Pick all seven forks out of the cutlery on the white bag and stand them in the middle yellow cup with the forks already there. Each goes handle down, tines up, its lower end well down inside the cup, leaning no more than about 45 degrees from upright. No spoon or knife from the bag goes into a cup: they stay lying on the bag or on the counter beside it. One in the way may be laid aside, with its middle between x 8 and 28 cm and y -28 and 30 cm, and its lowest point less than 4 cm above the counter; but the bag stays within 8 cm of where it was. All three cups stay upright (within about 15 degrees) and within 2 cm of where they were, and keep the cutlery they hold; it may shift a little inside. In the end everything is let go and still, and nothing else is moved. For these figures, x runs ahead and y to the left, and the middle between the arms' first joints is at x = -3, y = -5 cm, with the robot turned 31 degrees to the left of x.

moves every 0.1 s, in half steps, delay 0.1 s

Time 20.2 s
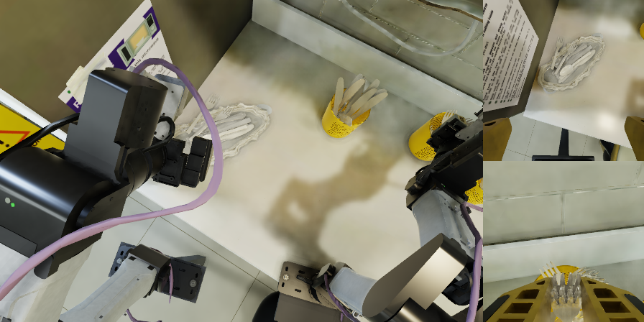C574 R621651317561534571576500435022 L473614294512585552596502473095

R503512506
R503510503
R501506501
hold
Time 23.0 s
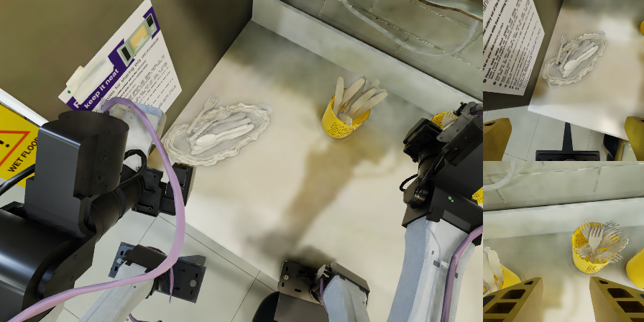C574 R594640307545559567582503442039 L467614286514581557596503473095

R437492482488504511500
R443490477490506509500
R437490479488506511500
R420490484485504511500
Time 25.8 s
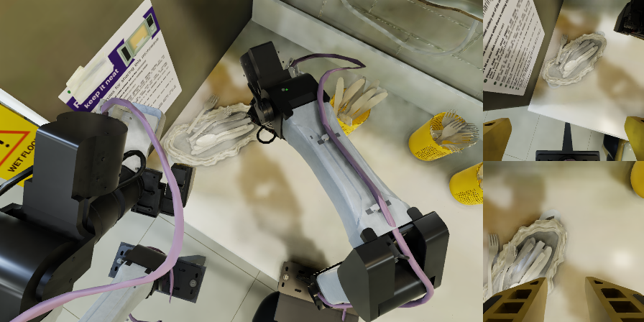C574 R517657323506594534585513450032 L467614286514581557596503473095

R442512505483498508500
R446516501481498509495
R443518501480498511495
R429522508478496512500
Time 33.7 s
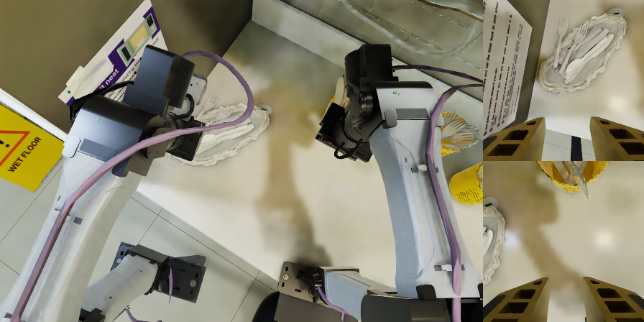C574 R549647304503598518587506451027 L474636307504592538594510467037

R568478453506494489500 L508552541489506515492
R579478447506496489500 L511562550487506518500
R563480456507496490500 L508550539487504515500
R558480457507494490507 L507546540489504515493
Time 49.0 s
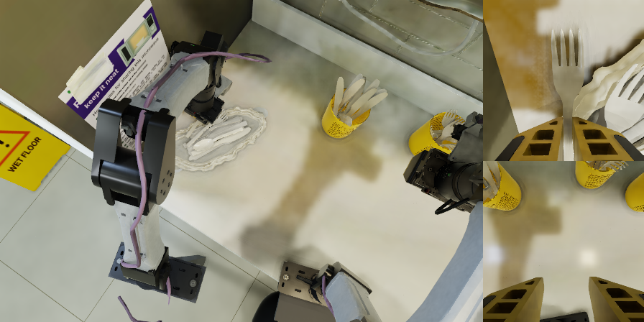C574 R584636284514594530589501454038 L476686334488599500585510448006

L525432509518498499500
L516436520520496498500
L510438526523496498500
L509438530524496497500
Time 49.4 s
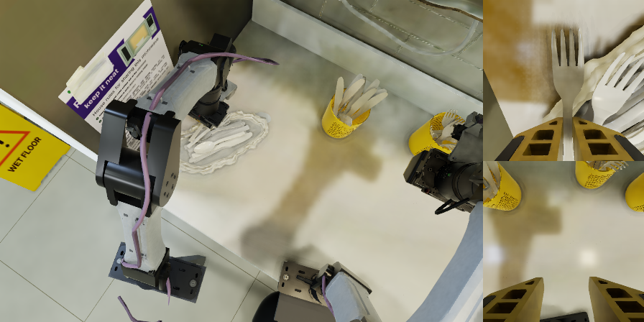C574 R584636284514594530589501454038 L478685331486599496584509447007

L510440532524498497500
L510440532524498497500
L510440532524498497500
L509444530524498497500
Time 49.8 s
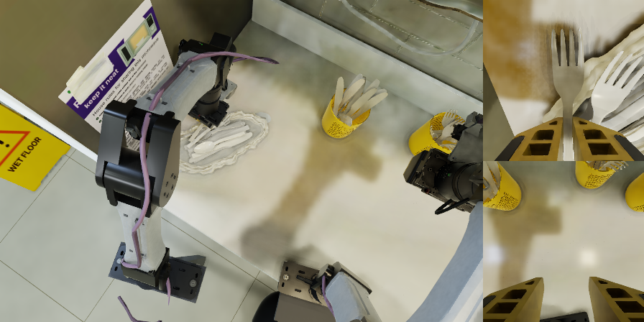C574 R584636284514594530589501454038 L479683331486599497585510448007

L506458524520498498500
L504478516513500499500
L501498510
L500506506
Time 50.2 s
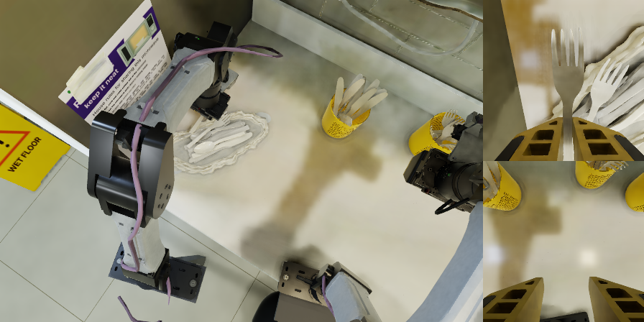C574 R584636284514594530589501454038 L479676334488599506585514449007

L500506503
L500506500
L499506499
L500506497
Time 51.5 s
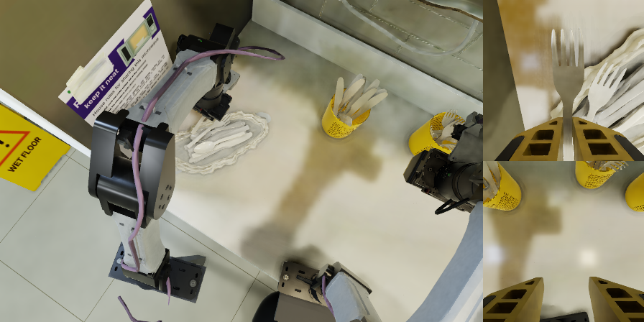C574 R584636284514594530589501454038 L481678333487599506585514449007

L558494463512488492500
L565482470517484489500
L566482471519480488500
L571486462518480487500
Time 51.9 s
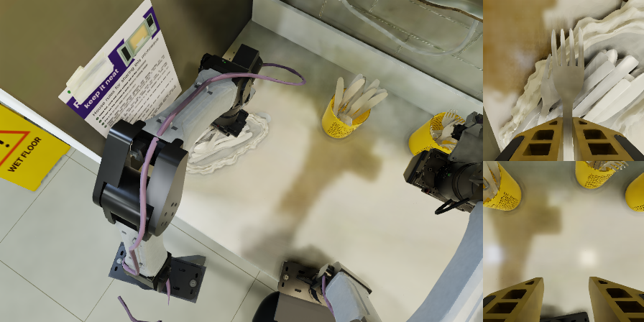C574 R584636284514594530589501454038 L491680325488599508586514450007

L552488474515484489500
L552488474515482489500
L558488474516480488500
L567488463516478488500
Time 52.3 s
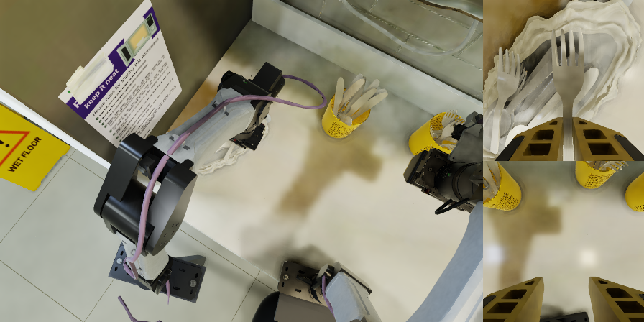C574 R584636284514594530589501454038 L500680319491599513588513455007

L553486472513484491500
L553486475515482489500
L555488474516480491500
L559490467517478489500
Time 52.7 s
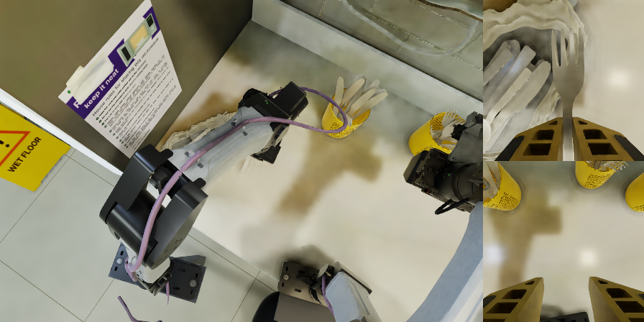C574 R584636284514594530589501454038 L510681312494598516591512460007

L564498463515482489500
L556508470515482489500
L540518482512482492500
L532530490509486495500
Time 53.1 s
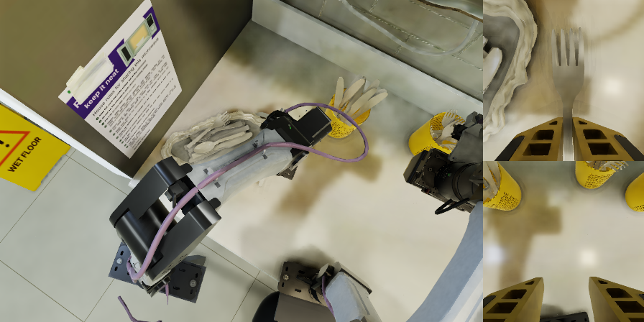C574 R584636284514594530589501454038 L520682304497598521593511464007

L518530499506488497500
L508532503504492499500
L501528507503492500500
L500522506503494500500
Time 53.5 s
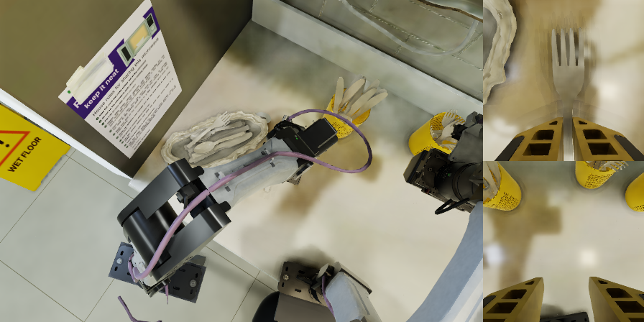C574 R584636284514594530589501454038 L522686303498597523594510467007

L501518507
L498516507
L497514506
L496514504
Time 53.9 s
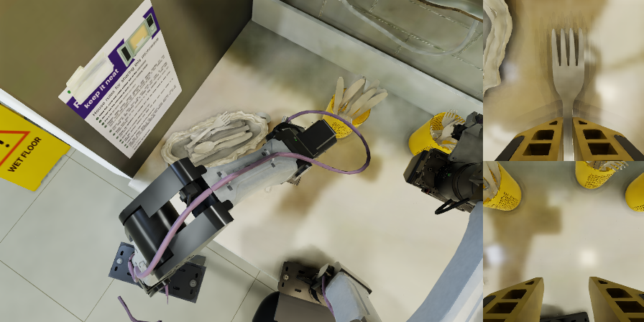C574 R584636284514594530589501454038 L523687303499597523594509468007

L496514504501496504514
L496512504501496504514
L496510504501496504510
L497508503
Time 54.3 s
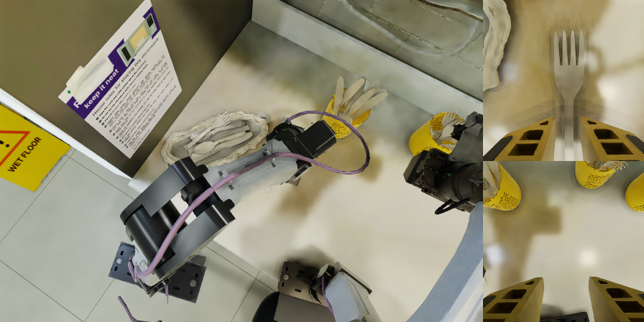C574 R584636284514594530589501454038 L523688303498597524594509468019

L497506503
L500504503
L501490501500502500500
L501478501497506500500
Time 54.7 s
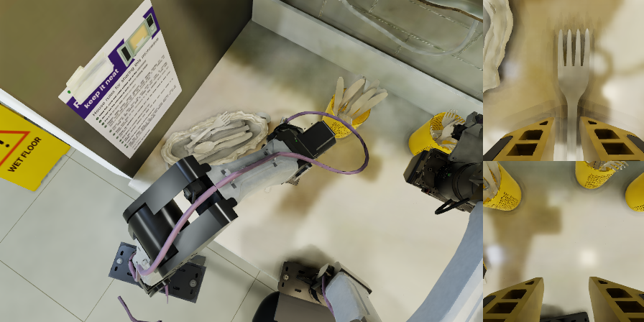C574 R584636284514594530589501454038 L522689304496597524595511470020

L496452504493514501500
L490424507490524501500
L464428514486530502500
L436438519484532504500
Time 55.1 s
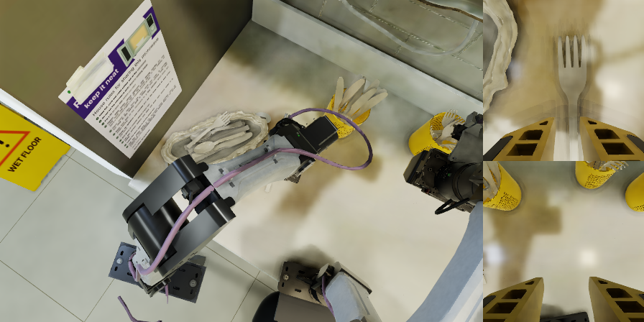C574 R584636284514594530589501454038 L522685305496597522593512465020

L417452519483534502500
L416462518483538502500
L417470514482540501500
L416474512482542501500
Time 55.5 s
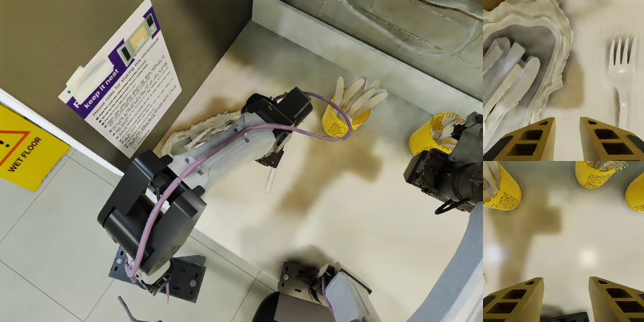C574 R584636284514594530589501454038 L509680311495599516588512454020

L440478503486534499500
L442476505486534499506
L437476506486536499506
L433474510485536498500
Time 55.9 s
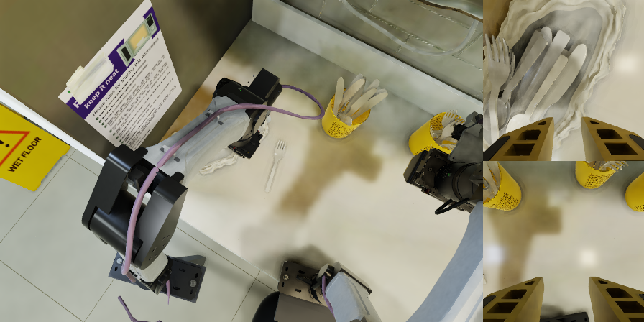C574 R584636284514594530589501454038 L497679315493599510581511443024

L430474516489532497500
L443474515490530495500
L466476510493526493500
L476478509496520493500
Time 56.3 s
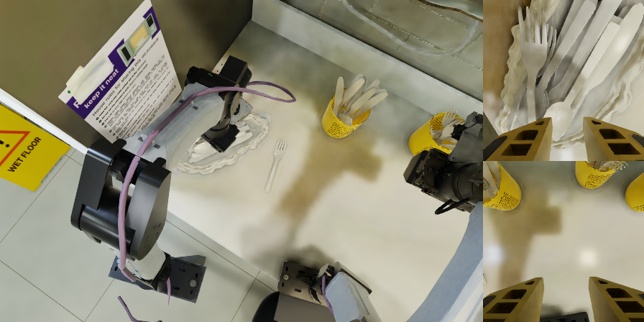C574 R584636284514594530589501454038 L484679318491600504574509433025

L481482509498514491500
L483484508500510492500
L484486506500508492500
L491486505500508492500
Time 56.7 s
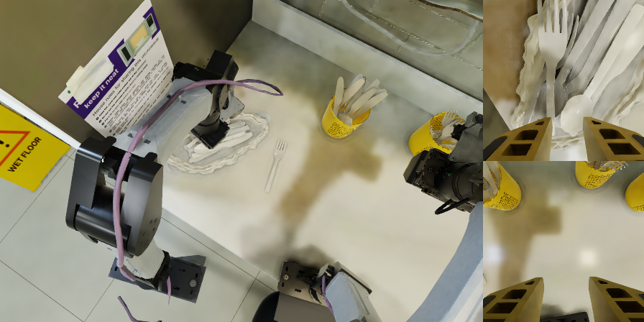C574 R584636284514594530589501454038 L480679319491600503572508431025

L493488504500506492500
L491490505500506492500
L491490505500504492500
L491492505500504492500
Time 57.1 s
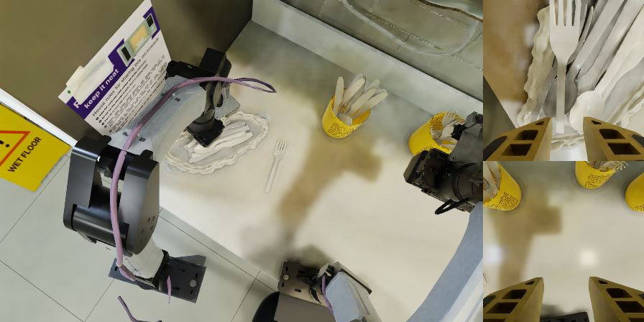C574 R584636284514594530589501454038 L477679320491600503571508430025

L497492503500504492500
L503492500500504492500
L507492499500504492500
L507492499500504492500
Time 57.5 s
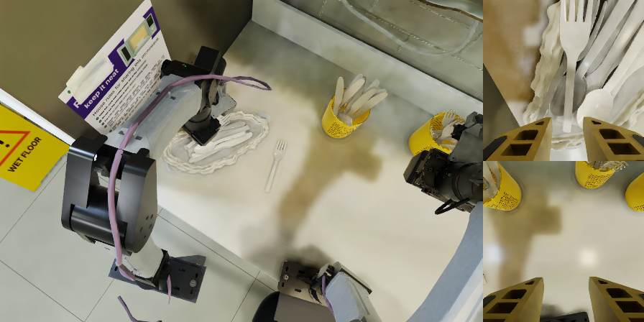C574 R584636284514594530589501454038 L476679321491600503571508430025

L506492497500504492500
L507492496500504492500
L506492497499504493500
L504492499500502494500
L501492499
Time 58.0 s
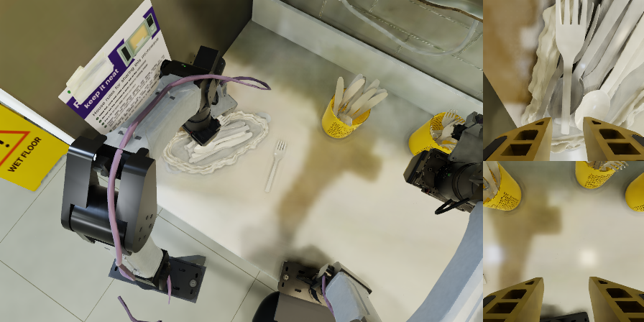C574 R584636284514594530589501454038 L476679321494600503570506429025

L501492499
L501492499
hold
hold
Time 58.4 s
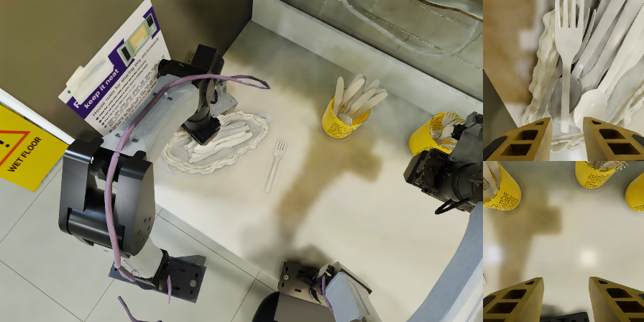C574 R584636284514594530589501454038 L477678321496600504570506429025

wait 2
L489504491497502500500
L481508485497504500500
L470510476496508498492
L467510479497510497492
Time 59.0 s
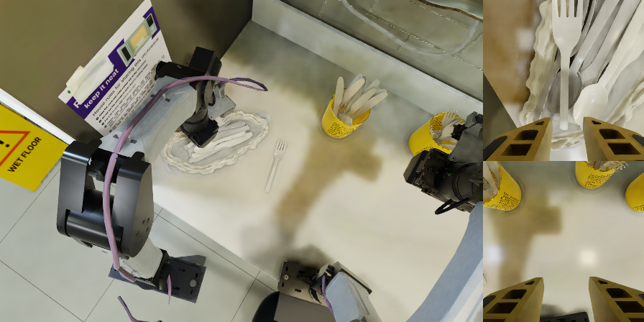C574 R584636284514594530589501454038 L475678319495600502570504428024

L472508485500510497495
L486512497503508497500
L498518504503506497500
L502518509503504497500
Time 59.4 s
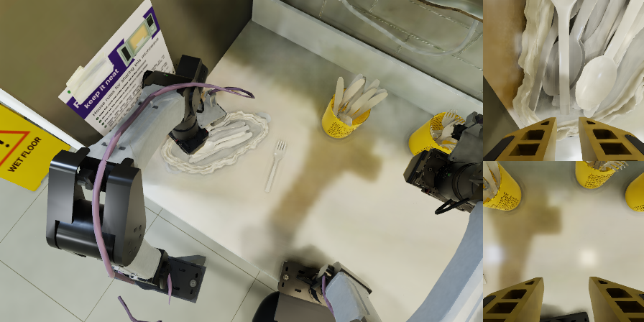C574 R584636284514594530589501454038 L470680315496600499567502426018

L504518510
L502522509
L501520507
L500520506
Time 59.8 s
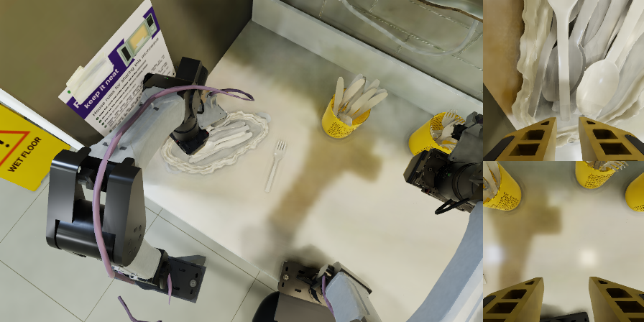C574 R584636284514594530589501454038 L470681316497600501567503425018

L500520506
L500522506
L501522504
L501520504
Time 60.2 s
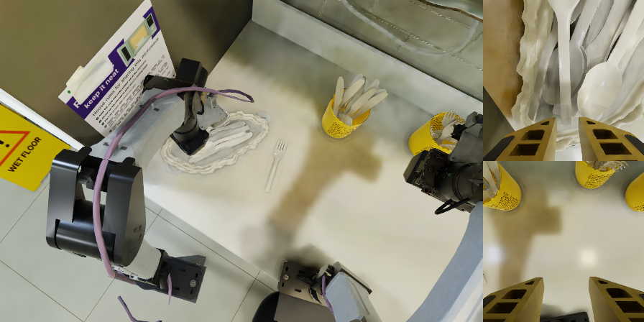C574 R584636284514594530589501454038 L471682316497600502566503425018

L500520503
L500520503
L500520500
L500520500
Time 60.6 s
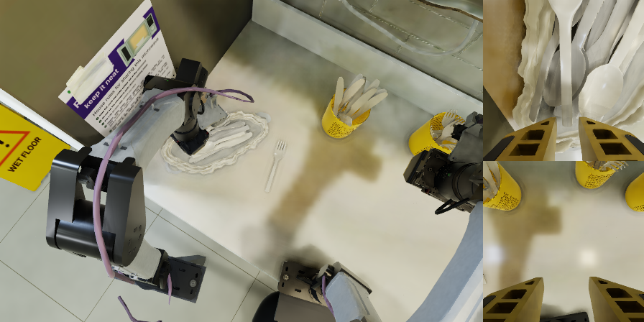C574 R584636284514594530589501454038 L471683316497600502566504425018

L500516500
L499510501
hold
hold
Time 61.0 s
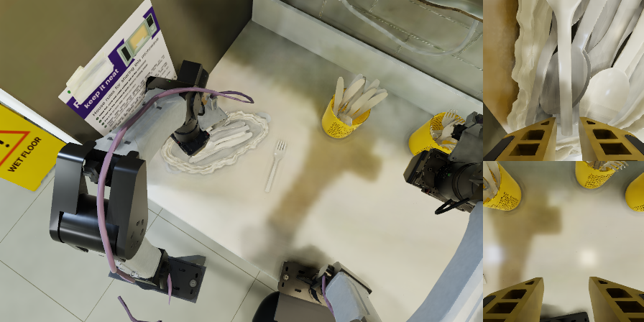C574 R584636284514594530589501454038 L471685316497600501566503425018

hold
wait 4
L500500500500500500494
L501500499500500500494
L500500500500500500492
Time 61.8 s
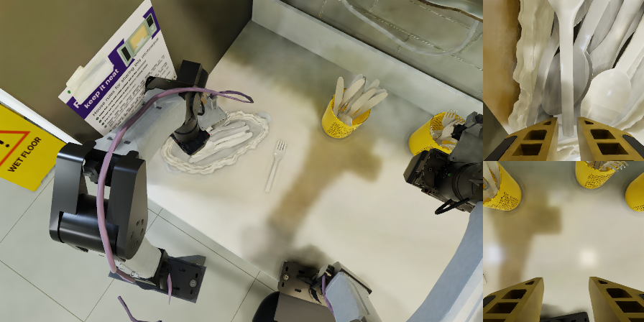C574 R584636284514594530589501454038 L470685317497600501566503425014

L500500500500500500493
L500500500500500500495
L500500500500500500495
L500500500500500500495
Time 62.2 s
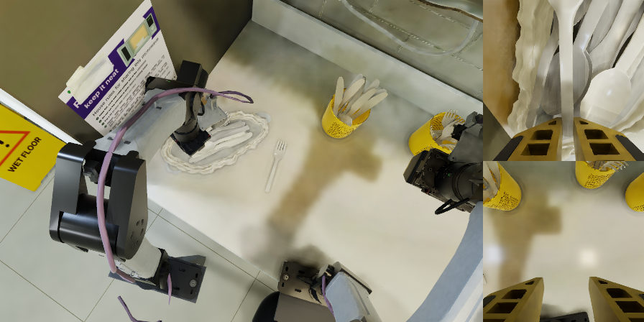C574 R584636284514594530589501454038 L470685316497600501566503425008

L500500500500500500495
L500492500500500500504
L500482500
L506464497
L510444496
L533442486506488500500
L553448475510474499500
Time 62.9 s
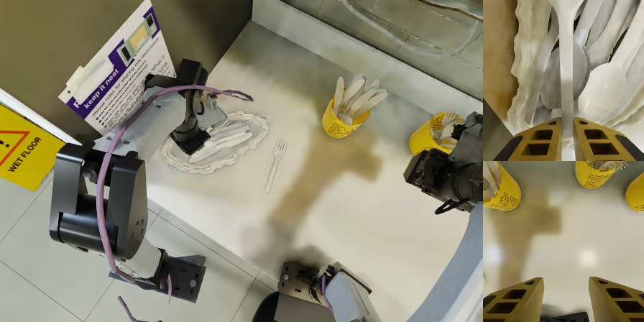C574 R584636284514594530589501454038 L471683316497600499567502426008

L572462460511464498500
L575474455510456499500
L558486460508456500500
L559486464510452502500
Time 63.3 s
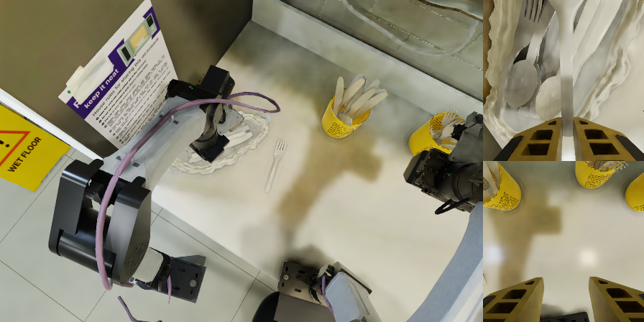C574 R584636284514594530589501454038 L483679310498600502574503433008

L561484466513450499500
L556482473514454501500
L561484471516452499500
L562488473517448501500
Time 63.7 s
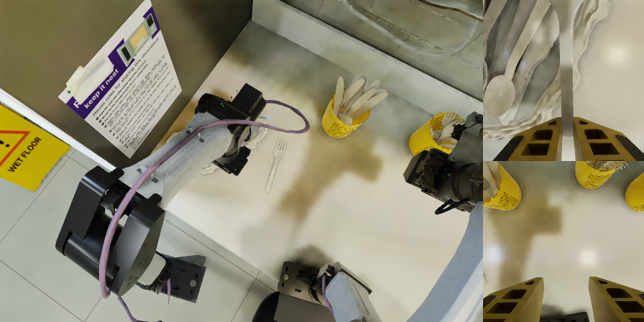C574 R584636284514594530589501454038 L493679303497600502585504447008

L550488481516456499500
L549494482514464501500
L543498488513470499500
L537500493511476500500
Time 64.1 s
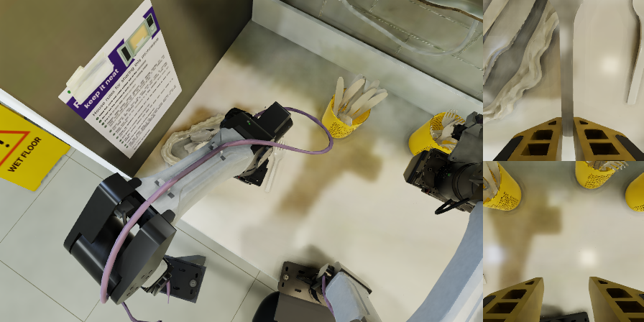C574 R584636284514594530589501454038 L503679296496600506593506462008

L536504494510484502500
L530504500510488502500
L528502501510490502500
L527498505510492499500
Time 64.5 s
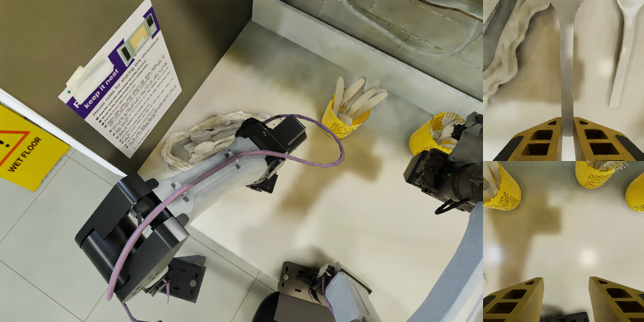C574 R584636284514594530589501454038 L508682293495600505594507466008

L524496508510492499500
L521494511510494499500
L522494509510496499500
L522496509510496499500
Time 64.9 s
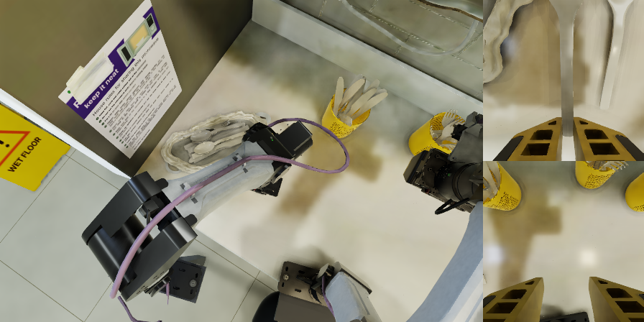C574 R584636284514594530589501454038 L510683292495600505594506468008

L524496508510496499500
L519494512510496499500
L515490513510496499500
L512488516510496499500
